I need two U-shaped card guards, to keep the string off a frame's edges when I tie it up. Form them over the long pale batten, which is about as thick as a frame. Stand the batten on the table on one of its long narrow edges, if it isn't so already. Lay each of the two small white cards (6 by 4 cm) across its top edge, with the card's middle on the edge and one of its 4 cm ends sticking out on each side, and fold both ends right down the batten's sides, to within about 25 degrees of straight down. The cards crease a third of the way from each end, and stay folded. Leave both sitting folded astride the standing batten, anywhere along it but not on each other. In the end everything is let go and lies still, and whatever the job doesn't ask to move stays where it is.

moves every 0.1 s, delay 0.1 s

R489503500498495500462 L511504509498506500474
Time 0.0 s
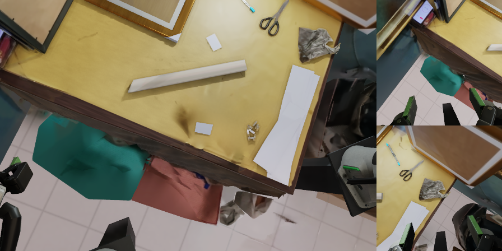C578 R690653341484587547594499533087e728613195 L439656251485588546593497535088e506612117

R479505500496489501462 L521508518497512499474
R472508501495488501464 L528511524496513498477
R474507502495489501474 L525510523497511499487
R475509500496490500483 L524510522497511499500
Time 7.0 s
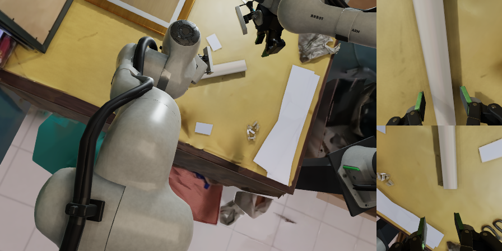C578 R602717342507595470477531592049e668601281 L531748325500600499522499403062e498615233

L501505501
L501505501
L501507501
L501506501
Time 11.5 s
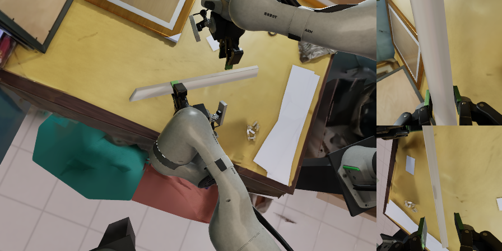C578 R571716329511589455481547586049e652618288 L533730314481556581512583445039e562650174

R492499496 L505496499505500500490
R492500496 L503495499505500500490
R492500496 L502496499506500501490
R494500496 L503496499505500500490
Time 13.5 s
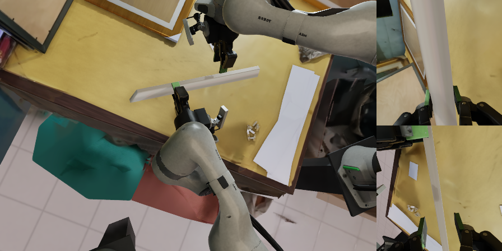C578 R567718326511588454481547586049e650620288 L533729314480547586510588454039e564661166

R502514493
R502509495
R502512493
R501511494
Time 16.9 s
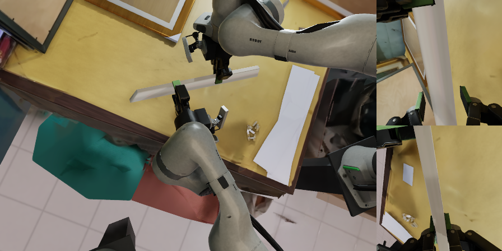C578 R568730320510588454481547586017e650620286 L534729314480547586510588454062e564661166

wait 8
L502497494
L504493487
L505490478
L505488474
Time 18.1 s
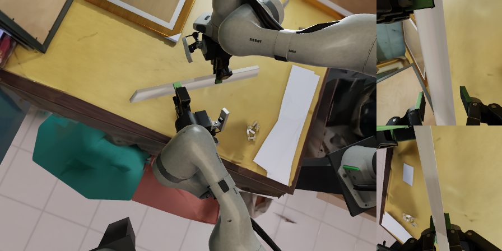C578 R568730320510588454481547586017e650619286 L535727311481547586510588454062e563659164

R499503506506500501490 L505491476495502499500
R497506512512500503490 L505494479489504498500
R498512514516500503490 L502495483484505497486e482425522
R499516514516500503490 L502496485483505497486
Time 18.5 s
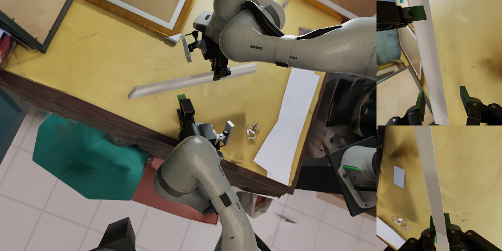C578 R567732324507594467479534592017e650617283 L537724300486558580510581443059e557640160

R499521517517500503490 L503498485483505497489
R499522517517500504490 L503500486483506499500
R498521516517500504490 L504500488483506499500
R498520517517500504490 L502499489482506499500e405424549
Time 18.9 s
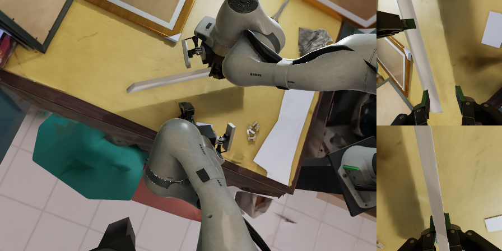C578 R565739330502599488478512597017e649615279 L539724294494575566507566426048e542613172

R500516510510500501490 L502501489483506499500
R501509503503500500490 L502504488488504500500e422466533
R500506502 L504501490488504500500e430480528
R499505502 L504501491486505501500
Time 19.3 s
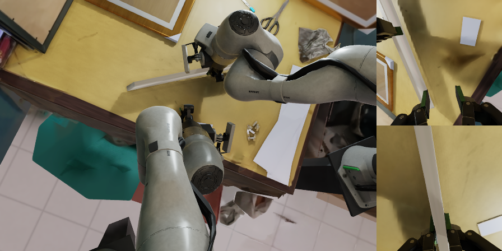C578 R565745333500600500478500598017e648616276 L539724290499587550502550413048e508591188

R500507499 L504504486484505500500
R499504500 L502503490488505500500
R499502501 L505504489487505500500
R500502500 L506504489485505501500
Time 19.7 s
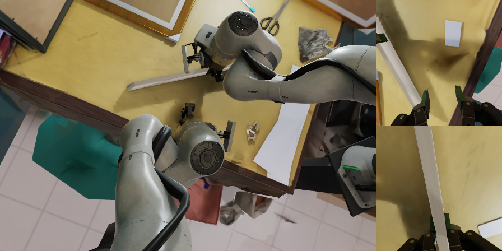C578 R565747333500600500478500598017e647617277 L540726286501594533496533406048e497589192

R499502500 L503501492489504500500
R499502500 L503501495492504500500
R499502500 L501503493491504501500
R499503500 L503503494489504501500
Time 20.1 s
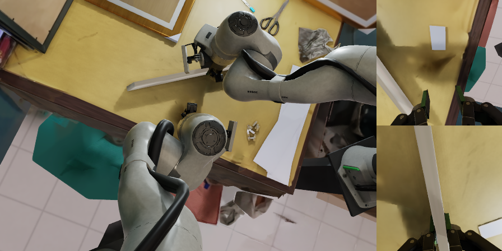C578 R565747333500600500478500598017e647617277 L541727282501598518490518402048e499589192

R499503501 L504501497493503501500
R500502501 L503503495492503501500
R500502500 L501504493489504501500
R500502500 L502501498491503500500
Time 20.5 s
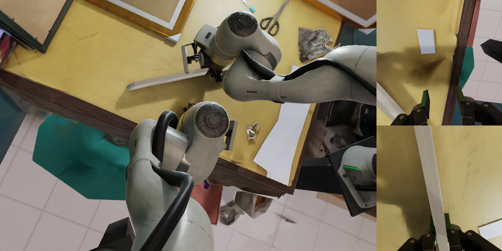C578 R565748334500600500478500598017e647617277 L541729279500600505486505401048e502590193

L503499501
L502499499
L501499498
L501498499
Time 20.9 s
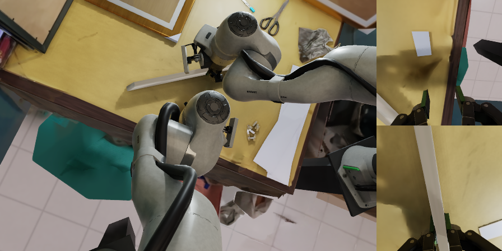C578 R565748333500600500478500598017e647617277 L542729280500600499484499401048e504591194

hold
hold
hold
hold
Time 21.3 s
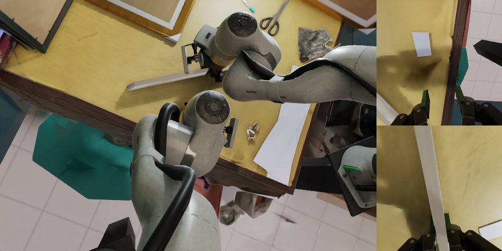C578 R565748334500600500478500598017e647617277 L542729279500600499484499401048e504591194

hold
R500500500500500500514
R500500500500500500509
R500500500500500500509
hold
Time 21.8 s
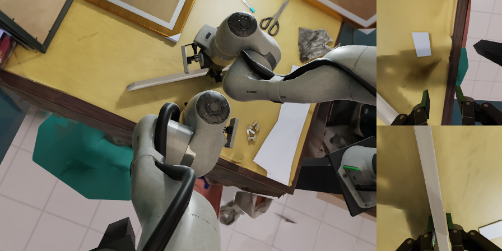C578 R565748334500600500478500598026e647617277 L542729279500600499484499401048e504591194

hold
hold
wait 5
R500500500500500500522
R500500500500500500522
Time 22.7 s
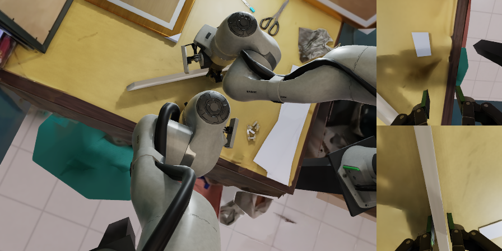C578 R565748334500600500478500598028e647617277 L542729279500600499484499401048e504591194

R500500500500500500520
R500500500500500500511
hold
hold
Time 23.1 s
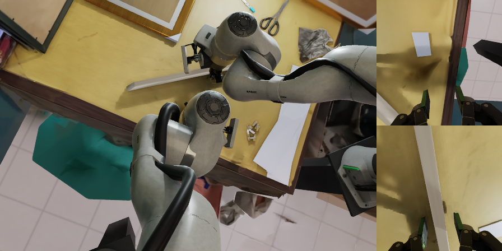C578 R565748334500600500478500598048e647617277 L542729279500600499484499401048e504591194

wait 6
R500494500
R500488500
R500479500
R502476500
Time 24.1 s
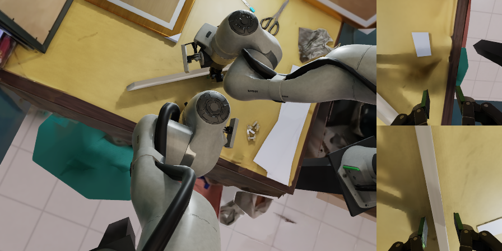C578 R565745334499600500478500597048e648616277 L542729279500600499484499401048e504591194

R502477501500506499500
R503480502500512499500
R502483506501516499500
R502485508501518500500
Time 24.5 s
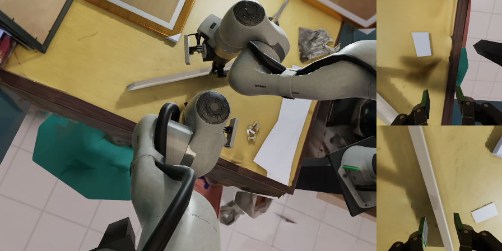C578 R565736335500600499490501600048e651612276 L542729279500600499484499401048e504591194

R503488511500518500500
R503489512500518500500
R503492514500518499500
R502494514500518499500
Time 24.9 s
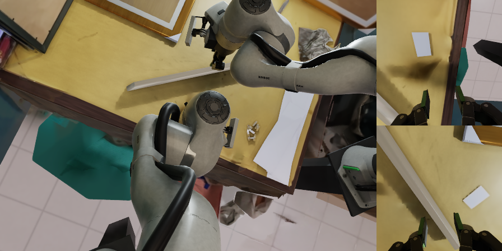C578 R567731340500600500518500598048e652611275 L542729279500600499484499401048e504591194

R502497515500518500500 L504501501
R502498516500518500500 L508501502
R503499515500518500500 L515503504
R502500516500518500500 L518504505
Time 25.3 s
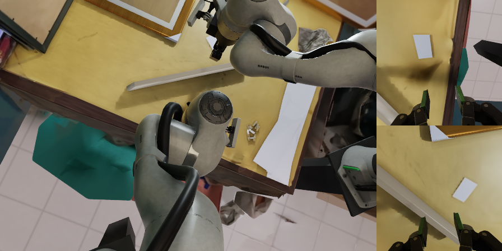C578 R568730346500600500544500590048e651613277 L544729280500600499484499401048e505592194

R502501516500518500500 L520505506
R502502516500518500500 L520505505500501500500
R502503516500518500500 L519505505
R502503514500517500500 L518506505
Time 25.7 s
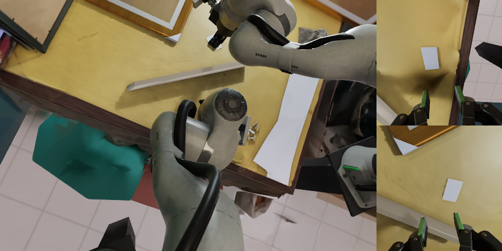C578 R570731353500600500567500574048e649615278 L552731282500600500483500401048e512594196

R501502509500510500500 L510504504
R500501507500508500500 L508504503
R501502507500510500500 L508504503
R501503508500509499500 L510505503
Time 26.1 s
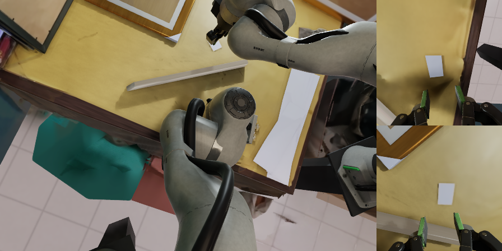C578 R570732357500600500579500561048e648617280 L557732283500600500483500401048e516597197

R500502506500507500500 L509505502
R499500504500505500500 L505503502
R501500504500506500500 L504502502
R500502505500507500500 L505504502
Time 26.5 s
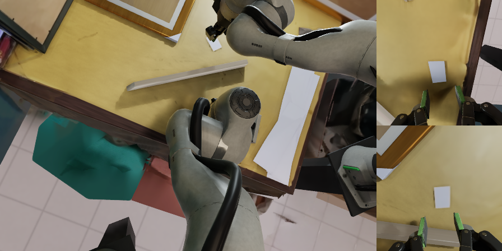C578 R571733359500600500585500553048e647619281 L560734284500600500483500401048e518598198

R500502505500508500500 L507505502
R500501504500506500500 L505504502
L502502502
hold
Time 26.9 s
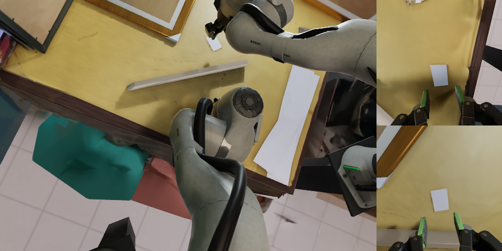C578 R571733361500600500589500545048e647620281 L562735284500600500483499401048e520599199

hold
hold
hold
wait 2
R502515501 L499514501
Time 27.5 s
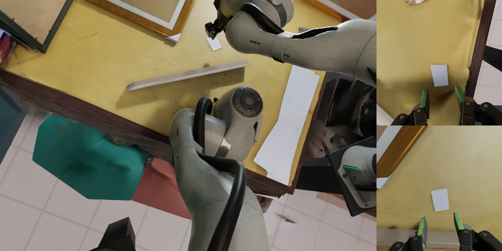C578 R571733361500600500589500545048e646620281 L562735284500600499483499401048e521600199

R503527502500499500500 L499525501
R502526503 L499525501
R500518502500498501500 L501517501
R499511500 L501511500
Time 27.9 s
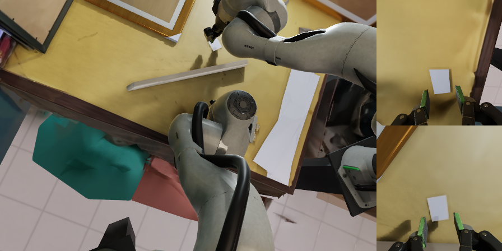C578 R572742362501600500589499546048e644624283 L561744284500600499483499401048e525604202

R500515500 L499514501
R499514501500498500500 L501513501
R499509500 L502509500
R499506501 L501506500
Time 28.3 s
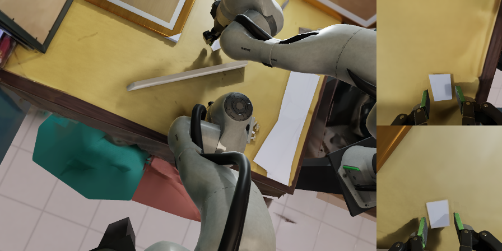C578 R572748362501600500588499548048e643626284 L561749284500600499483499401048e527606203

R500507500 L500507501
R499506500 L500506501
R499505500 L500505501
R499504501 L501504500
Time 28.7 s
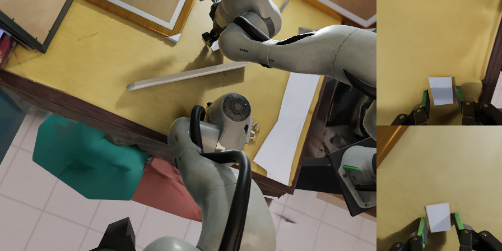C578 R572750362501600500588499548048e643628285 L561751284500600499483499401048e528607205

R499504501 L501503500
R499504500 L501503500
R499502500 L500502500
hold
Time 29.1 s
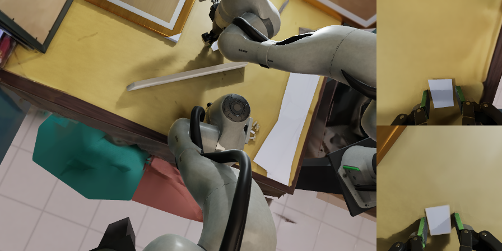C578 R572752362501600500588499548048e643628285 L561752284500600499483499401048e528608205

R499501500500500501480 L500501500501500500480
R499501500500500501480 L500501500501500500480
R500500500500500501482 L500502499500500500483
R501501499500500500491 L499500499500500501493
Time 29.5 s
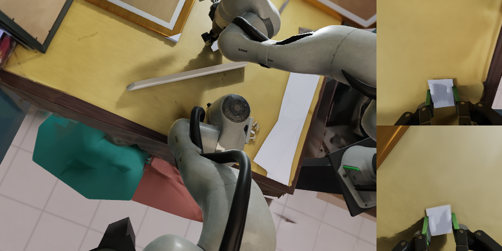C578 R572751362500600500588500548036e643628285 L561752284500600500483500401035e528608205

R501502499500500500491 L498500499500500501494
R501501499500500500491 L498500499500500501494
L498500499500500501494
hold
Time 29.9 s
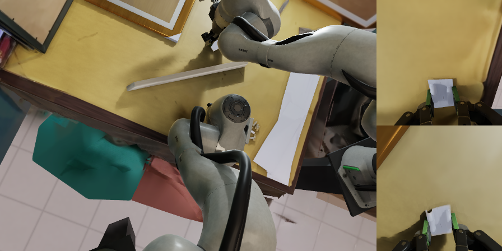C578 R572751362500600500588500547036e643628285 L561752284500600500483500402034e528608205

hold
hold
hold
hold
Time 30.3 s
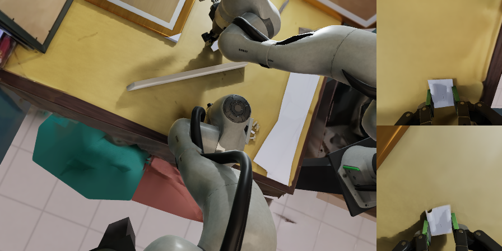C578 R572751362500600500588500547036e643628285 L561752284500600500483500401034e528608205

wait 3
R501499500 L500497500500500500490
R501498500 L500493500
R500494500 L500487501500494499490
R500491500 L501482502500488499490
R499486501500502500490 L498479503500485500490
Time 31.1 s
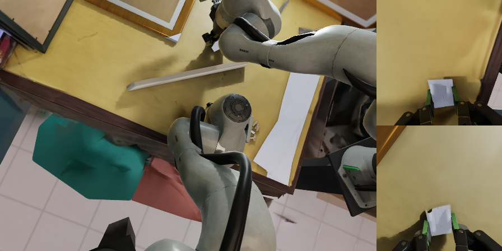C578 R573750361501600499588500548036e643627285 L560748284500600500492500400034e527606203

R499483501 L497477504500483500490
R499483500501502500490 L495477506500482500490
R499485499501503500490 L493478507500482500490
R500485498 L490481509500483500490
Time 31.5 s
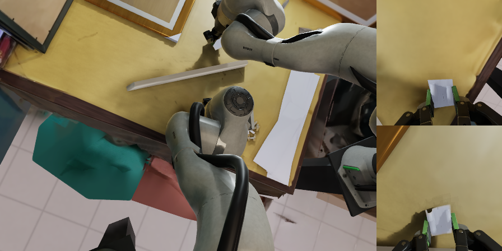C578 R573745360501600499590500544036e645624283 L557739287499600500520500402034e524602200

R501484499501502500490 L490483511500483499490
R501484498 L487485513500482500490
R501485496500502501490 L487487513500482500490
R501487495500503501490 L487490514500483500490
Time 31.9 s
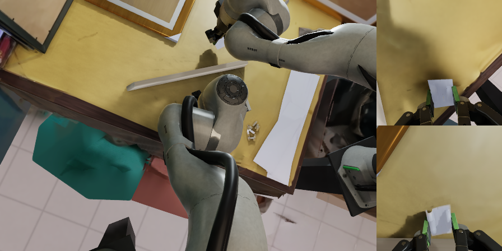C578 R573741358501600500591500542036e646621281 L551734292499600499546500411034e521601200

R502487495 L487492515501483499490
R501488493501502500490 L486494516500482499490
R502488493 L486495516500482500490
R503489493501502500490 L486497516500483500490e498503509
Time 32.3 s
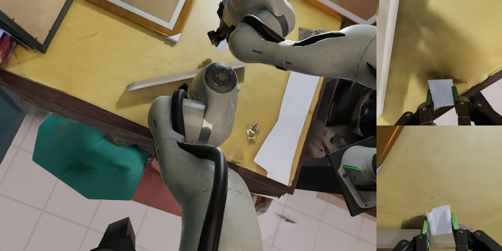C578 R574737355501600499592500539036e648617279 L545732297500600500566500425034e521601201

R503490493500503501490 L487498516500483500490e497503509
R502492492 L485499516500482499490
R502493492501502500490 L485499517500482499490
R503495491501503500490 L487501516500482500490
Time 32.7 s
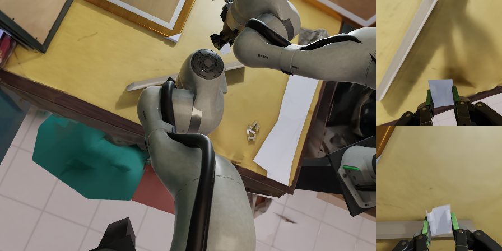C578 R576735351501600499593500536036e650613276 L537731304500600499586500448034e521603205

R503495491 L486501517500483500490
R503495492501502501490 L486501517501483499490
R503495492 L485502516501482499490
R503497491501502501490 L485503516500482500490
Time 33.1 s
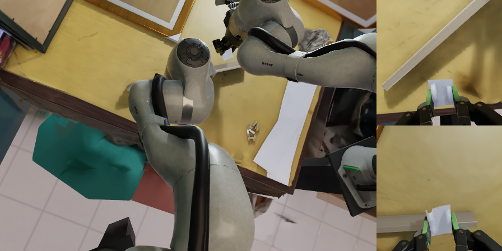C578 R578735346501600499594500533036e652611274 L531732309500600500596500470034e522605208

R503498491501503501490 L487503517500483500490
R503498492 L487503517500483499490
R502497492501502500490 L487503516500483499490
R500497497 L493502511500490499490
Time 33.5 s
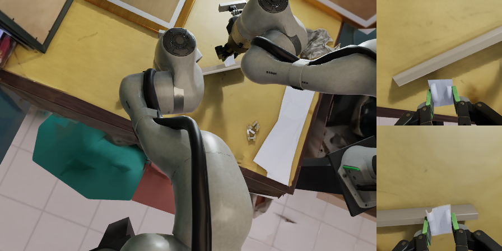C578 R580735341501600499595499530036e653608272 L523734316500600500600501501034e524609212

R500497498 L496502509500493499490e497504508
R500498498500501501490 L496502508500491499490
R500498497 L493502510501491500490
R499497498501502501490 L496501509501493500490
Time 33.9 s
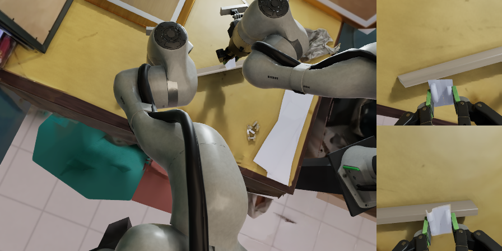C578 R581736339501600499596499529036e654608271 L520735318500600499599500512034e524611215

R498497499 L500501505500496499490
R499497499 L498500506500496499490
R499497500 L497500506500494499490
R500497500 L497501507500493500490
